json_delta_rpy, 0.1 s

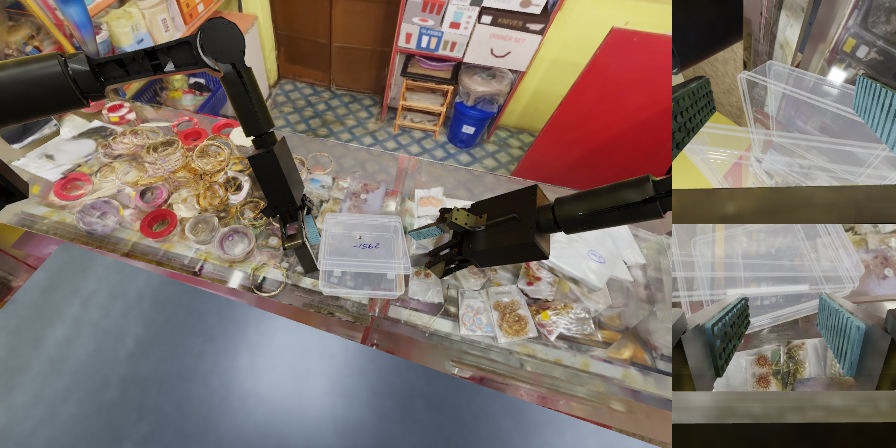R 407 -28 68, 3 64 -77, 100 -4 0, 47. L 342 132 53, -36 -47 -80, 82 25 -52, 84. Base. Head 19 57. Camera 109 19 556, 52 17 -84, 32 -95 1

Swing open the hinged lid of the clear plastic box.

{"right": {"grip": 0.59}}
